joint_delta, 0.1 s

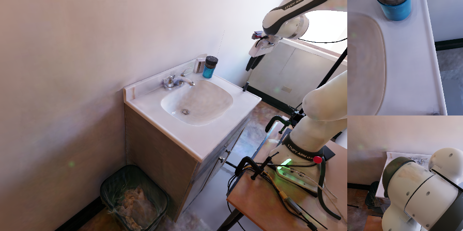R joints -29 -13 -10 -145 4 140 12, 375 -287 163, 13 0 -99, -15 -99 -2, 47. Camera 126 742 575, 42 -62 -66, -74 -65 14

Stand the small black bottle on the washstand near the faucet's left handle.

R474538503505440479535499
